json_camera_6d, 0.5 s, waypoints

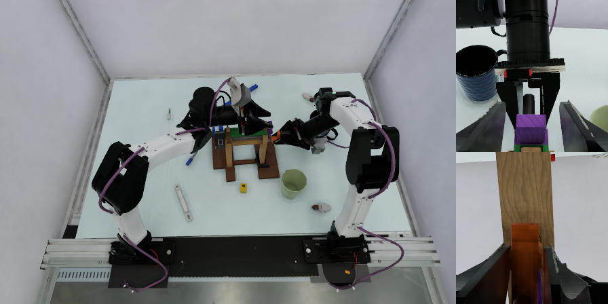R 164 -41 957, -73 43 53, 7 82 -56, 20. L 117 -98 852, 100 -10 -2, 7 86 -50, 36. Camera 961, -3 -50 -87
{"right": {"position": [0.164, -0.041, 0.957], "rotation": [0.676, 0.376, 0.634, 0.073, 0.822, -0.565], "gripper": 0.020}, "left": {"position": [0.117, -0.098, 0.852], "rotation": [-0.070, -0.499, -0.864, 0.071, 0.861, -0.503], "gripper": 0.036}}

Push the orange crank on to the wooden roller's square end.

{"right": {"position": [0.158, -0.040, 0.958], "rotation": [0.677, 0.388, 0.626, 0.064, 0.816, -0.575], "gripper": 0.001}, "left": {"position": [0.117, -0.098, 0.852], "rotation": [-0.070, -0.499, -0.864, 0.071, 0.861, -0.503], "gripper": 0.036}}
